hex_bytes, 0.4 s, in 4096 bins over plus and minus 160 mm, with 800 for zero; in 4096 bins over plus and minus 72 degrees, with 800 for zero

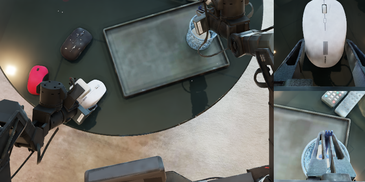R 184 940 458, -36 68 64, 88 1 48, 6. L -156 1049 218, 44 77 46, 72 0 -69, 60. Camera 1081, 0 97 23, 100 0 0

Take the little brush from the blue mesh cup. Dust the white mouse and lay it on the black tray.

9B67AA6867FD806800FFF8D97F973F80A8447BCD0F
